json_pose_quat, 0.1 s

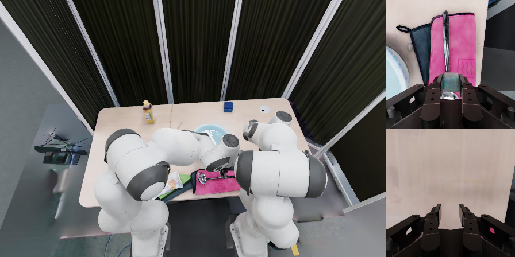R 362 -363 146, 0 2 -100, -100 -8 0, 30. L 254 -131 128, -1 0 -100, -100 -6 1, 24. Camera -169 27 1186, 56 -1 -83, -2 -100 -1
{"right": {"position": [0.362, -0.363, 0.146], "rotation": [0.005, -0.734, 0.680, 0.006], "gripper": 0.030}, "left": {"position": [0.254, -0.131, 0.128], "rotation": [0.003, 0.727, -0.687, -0.004], "gripper": 0.024}}

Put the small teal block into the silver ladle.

{"right": {"position": [0.368, -0.369, 0.151], "rotation": [0.000, -0.735, 0.678, 0.001]}, "left": {"position": [0.223, -0.121, 0.069], "rotation": [-0.001, 0.737, -0.676, 0.000], "gripper": 0.000}}
